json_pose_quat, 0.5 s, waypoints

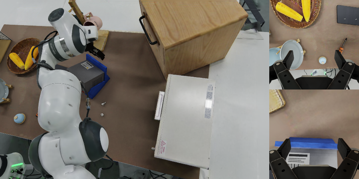R 689 -119 145, 10 -5 -99, -42 -91 0, 88. L 560 380 351, 2 2 -100, -8 -100 -3, 88. Camera 254 -572 924, 31 24 -92, 20 -96 -18
{"right": {"position": [0.689, -0.119, 0.145], "rotation": [0.013, 0.974, -0.217, 0.056], "gripper": 0.088}, "left": {"position": [0.560, 0.380, 0.351], "rotation": [0.013, -0.999, 0.038, -0.010], "gripper": 0.088}}

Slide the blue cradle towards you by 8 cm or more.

{"right": {"position": [0.706, -0.119, 0.133], "rotation": [0.020, 0.969, -0.238, 0.065]}}
